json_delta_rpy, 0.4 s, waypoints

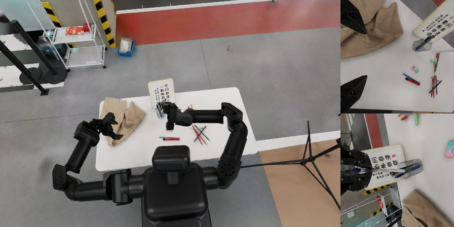R 587 -2 241, 74 17 -65, -1 97 24, 10. L 445 312 169, 22 -53 -82, -93 -38 0, 95. Camera -156 10 1437, 48 -3 -88, -11 -99 -2

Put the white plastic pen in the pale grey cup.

{"right": {"position": {"x": 25.3, "y": 34.3, "z": -5.0}, "rotation": {"roll": -14.3, "pitch": -3.4, "yaw": 9.8}, "grip": 0.00}, "left": {"position": {"x": 0.1, "y": -0.1, "z": 0.1}}}
